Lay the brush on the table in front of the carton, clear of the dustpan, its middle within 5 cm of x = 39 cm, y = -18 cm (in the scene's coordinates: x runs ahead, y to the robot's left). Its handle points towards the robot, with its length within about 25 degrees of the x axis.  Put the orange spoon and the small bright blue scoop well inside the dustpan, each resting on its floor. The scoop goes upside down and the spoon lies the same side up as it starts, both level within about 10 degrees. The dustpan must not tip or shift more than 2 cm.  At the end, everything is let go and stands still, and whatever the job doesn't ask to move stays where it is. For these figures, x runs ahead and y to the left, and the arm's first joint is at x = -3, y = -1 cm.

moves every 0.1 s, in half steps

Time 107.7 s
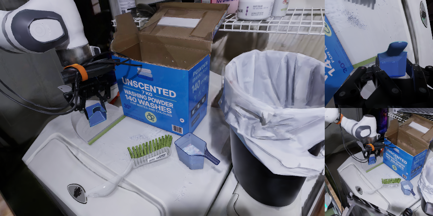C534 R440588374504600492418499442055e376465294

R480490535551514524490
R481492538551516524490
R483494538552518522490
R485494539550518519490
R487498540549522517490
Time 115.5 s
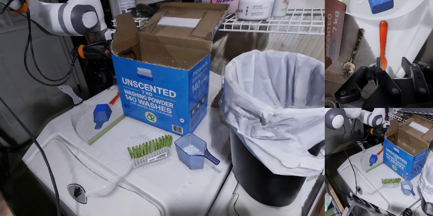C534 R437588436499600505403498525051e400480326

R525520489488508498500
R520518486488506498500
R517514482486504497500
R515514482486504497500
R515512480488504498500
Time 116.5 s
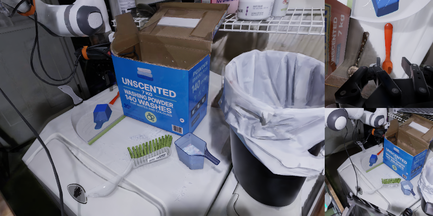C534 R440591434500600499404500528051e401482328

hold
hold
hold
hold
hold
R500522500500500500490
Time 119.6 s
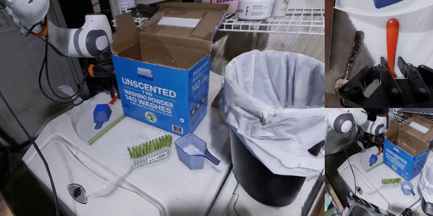C534 R439609435500600500404500527035e405488334

R501496498
hold
hold
hold
hold
hold
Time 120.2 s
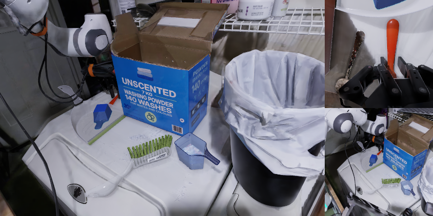C534 R439608435500600500404500527035e405488334

R500500500499500502464
R500500500499500502464
R500500500499500502467
R500500500499500502478
R500500500499500502483
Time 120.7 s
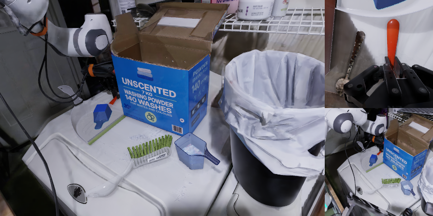C534 R440608435500600500404500527016e405488334

R500500500499500502483
R500500500499500502483
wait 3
R496500501
R493478502
R490456503
R488416504
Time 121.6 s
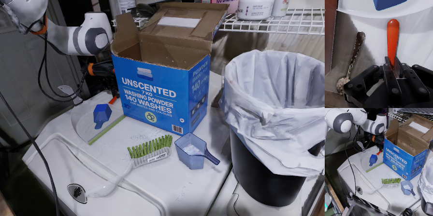C534 R439606435500600499404500527016e405487333

R487384506
R482358504
R478346501
R460360476500490500490
R444378454500484500490
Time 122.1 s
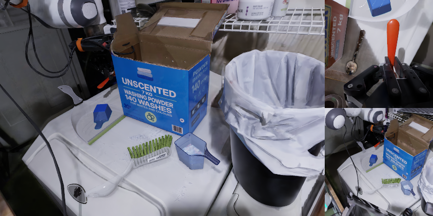C534 R435582435500600499403500526016e399480326

R436422432500478500490
R434460414500476500490
R435488404500474500490
R449504394500470500490
R462510394504468499490
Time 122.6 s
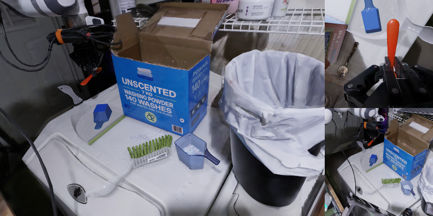C534 R423574422499600497401499510016e389472314

R472514395507466498490
R485518396507466498490
R492520394508464496490
R499518403510466497490
R505524405510464497490
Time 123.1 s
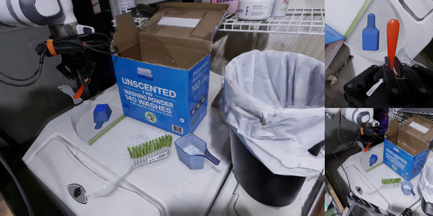C534 R420578404498600496401498489016e381467303

R507528405510464497490
R509530410510466497490
R508548427510472497490
R509564442510478497490
R507576456510482497490
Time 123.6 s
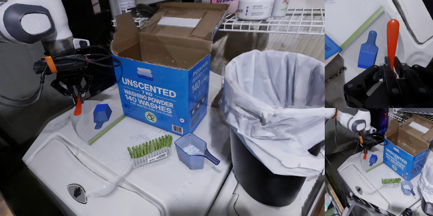C534 R420586389499600496404498471016e376465296

R507582473510488497490
R506578487507494498490
R509570499507498498490
R510562508507498498490
R513546511507498498490
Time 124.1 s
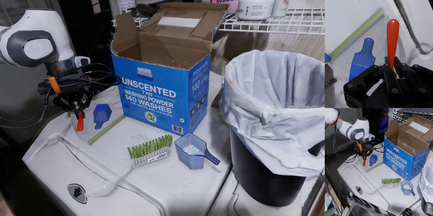C534 R419599385498600497405498468016e378466298

R515540511505498497490
R515534511506498496490
R515530511506498496490
R515530511506498496490
R515528511504498495490
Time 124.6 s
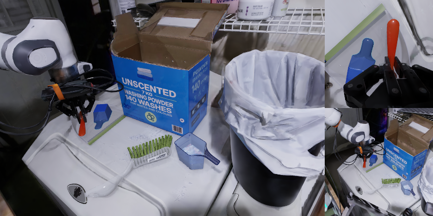C534 R419604386498600498405497468016e381467301

R515528511504498495490
R515528511504500495490
R513522513506500496490
R513516511506502496490
R513512511506502496490
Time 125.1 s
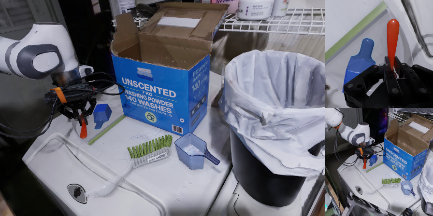C534 R419606386498600498406497467016e383467303

R513508511504502495490
R513508511504502495490
R513508511504502495490
R510506508
R507506504
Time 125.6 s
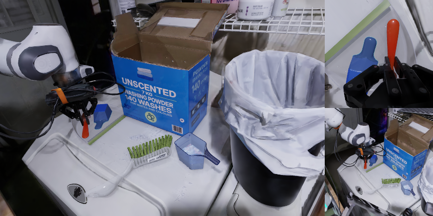C534 R420607387499600499406499467016e383467304

R506504502
hold
hold
hold
hold
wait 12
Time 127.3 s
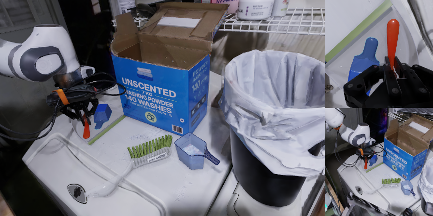C534 R421608387500600499405500468016e384468305

R498498499500500500514
R498498499500500500510
R498498499500500500510
hold
hold
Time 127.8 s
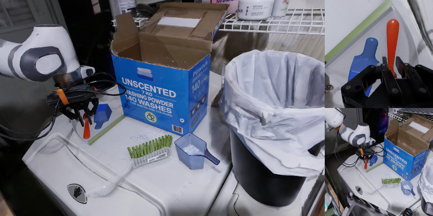C534 R421607388500600500405500467026e383467304

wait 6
R499478497
R499454497
R499414496
R497380497
R491354495501498503537
R486340491501496503537
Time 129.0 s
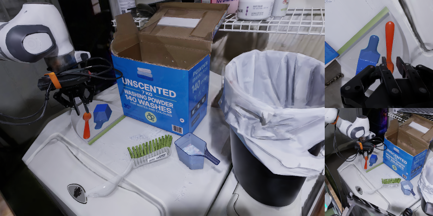C534 R422592387502600499405502469033e376466296

R484354486501496504540
R484370486501496504540
R487418489500496506540
R489458494500496506531
R492488499499496508521
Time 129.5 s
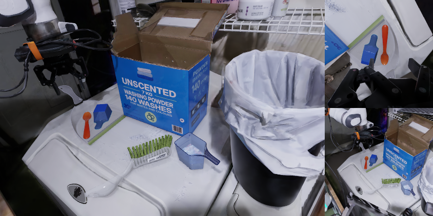C534 R420572385503600500405503469081e366465284

R492502504499496508511
R492504504499496508500
R492504504499496508500
R494504504498496506500
R498502506
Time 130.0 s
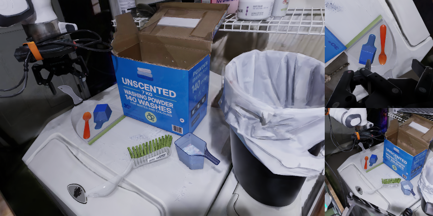C534 R419572385501600500405501468088e366465284

R500502506
R502500507
R503500505
R503500503
hold
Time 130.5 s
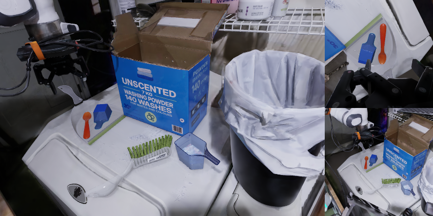C534 R419573386500600500406500467088e367465285

hold
hold
hold
hold
hold
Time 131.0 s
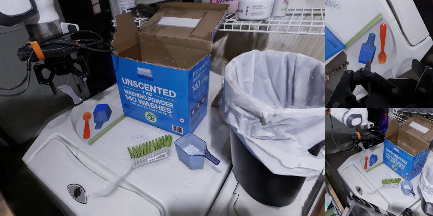C534 R419573386500600500406500467088e368465285

hold
hold
hold
hold
hold
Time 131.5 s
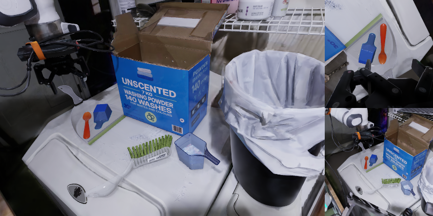C534 R420573386500600500406500467088e368465285

hold
hold
hold
hold
hold
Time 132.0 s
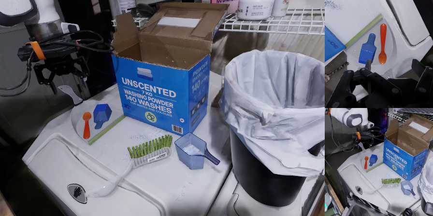C534 R420573386500600500406500467088e368465285

done
